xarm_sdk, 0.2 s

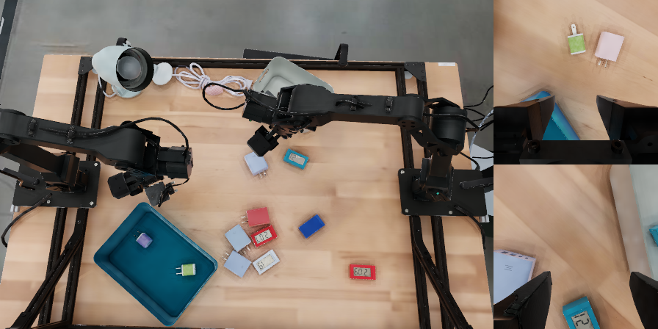R 129 -65 107, 26 14 -95, 69 -72 8, 53. L -12 221 109, 0 0 -100, 43 -90 0, 53. Camera -229 -3 999, 28 1 -96, 2 -100 -1
right.set_servo_cartesian([129.2, -64.6, 107.4, 174.9, -16.6, 45.0])
right.set_gripper_position(567)
left.set_servo_cartesian([-11.5, 220.7, 109.1, -179.9, -0.3, 25.4])
left.set_gripper_position(569)

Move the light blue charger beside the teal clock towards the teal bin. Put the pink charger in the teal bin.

right.set_servo_cartesian([106.3, -48.2, 93.3, 176.0, -20.8, 39.0])
right.set_gripper_position(579)
left.set_servo_cartesian([18.4, 211.5, 95.8, -180.4, -0.5, 20.4])
left.set_gripper_position(576)
